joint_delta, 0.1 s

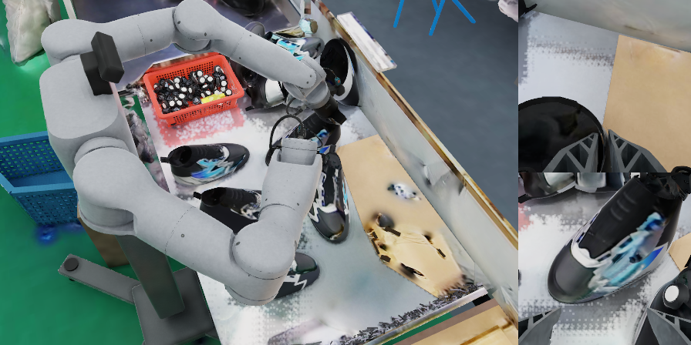R joints -12 -39 -10 -102 74 31 6, 462 -30 172, 35 58 -74, 86 -52 0, 57. L joints 5 -79 29 -48 -152 18 38, 647 72 111, 50 -3 -86, 19 -97 15, 7. Camera 67 -703 1146, 23 54 -81, 92 -38 0

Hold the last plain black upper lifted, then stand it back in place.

R500500500500500500500501 L500500500501500502500493
